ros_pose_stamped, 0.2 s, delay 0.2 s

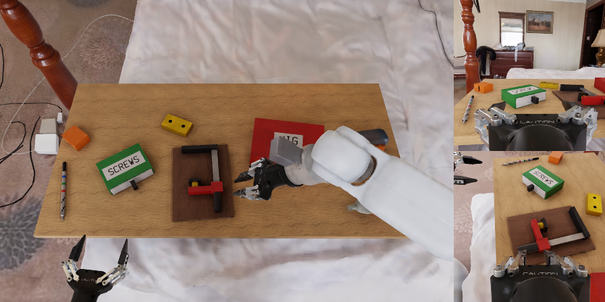R 476 -6 243, 11 61 -78, 99 -12 4, 33. L 346 289 216, 99 -6 -11, -5 -100 5, 101. Camera 147 -7 987, 50 3 -87, 6 -100 -1
right_pose: {position: {x: 0.4759, y: -0.0055, z: 0.2429}, orientation: {x: -0.703, y: -0.631, z: -0.258, w: 0.203}}
right_gripper: {position: 0.0329}
left_pose: {position: {x: 0.3461, y: 0.2885, z: 0.2159}, orientation: {x: 0.744, y: -0.003, z: 0.667, w: 0.035}}
left_gripper: {position: 0.1010}

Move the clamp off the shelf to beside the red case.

right_pose: {position: {x: 0.4941, y: 0.0228, z: 0.2165}, orientation: {x: -0.673, y: -0.687, z: -0.202, w: 0.187}}
right_gripper: {position: 0.0318}
